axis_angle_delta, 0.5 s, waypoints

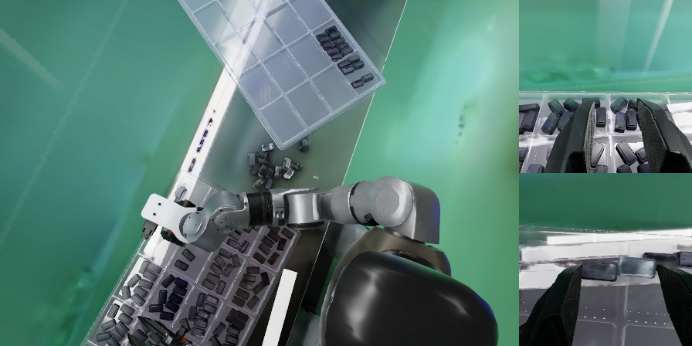R 372 -10 43, 58 1 -82, -4 -100 -4, 53. L 331 188 120, 94 -17 -30, -16 -99 4, 29. Camera 169 2 881, 8 -20 -98, -93 -36 0

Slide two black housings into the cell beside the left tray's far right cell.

right position: 0.6 2.8 0.8; rotation: 0.29 -0.66 0.69 3.1; gripper: 4.6
left position: 0.1 -0.1 0.0; rotation: 0.96 -0.03 -0.27 0.5; gripper: 2.8
